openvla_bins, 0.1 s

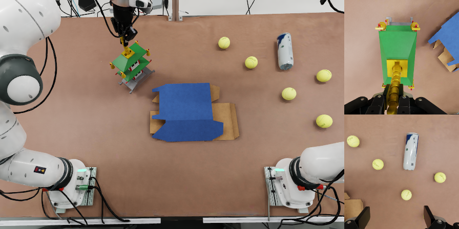R 587 -405 743, 3 36 93, 100 -1 -3, 88. L -207 -313 883, -17 57 81, 74 61 -28, 19. Camera 1039, -1 -35 -94

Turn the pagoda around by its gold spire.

128 128 128 128 128 128 255 128 131 129 128 133 141 0
